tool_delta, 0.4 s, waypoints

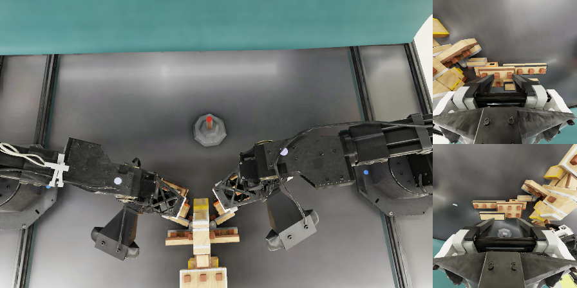R 74 576 87, 1 100 -1, -87 1 -49, 60. L -135 643 73, -3 100 1, -93 -3 38, 45. Camera 704, 1 96 29, 100 -1 0

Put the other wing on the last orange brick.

R500500500500500500501 L500500500500500500515
